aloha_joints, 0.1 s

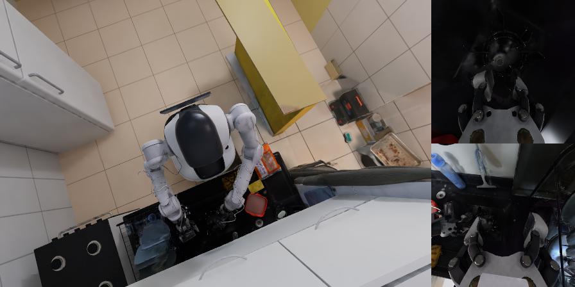R joints -82 -69 93 -127 -68 3 67, 478 -263 315, 84 12 -53, 15 -99 0, 91. L joints 48 -83 -37 -71 60 -15 -48, 468 -72 109, 32 -53 -78, -86 -52 0, 35. Camera 273 -22 1631, -18 8 -98, 39 92 0
[0.843, -1.452, -0.648, -1.237, 1.055, -0.258, -0.842, 0.29, -1.439, -1.200, 1.625, -2.223, -1.181, 0.059, 1.173, 0.76]

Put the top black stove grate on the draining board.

[0.840, -1.454, -0.640, -1.236, 1.057, -0.258, -0.840, 0.30, -1.439, -1.200, 1.625, -2.223, -1.181, 0.059, 1.173, 0.75]
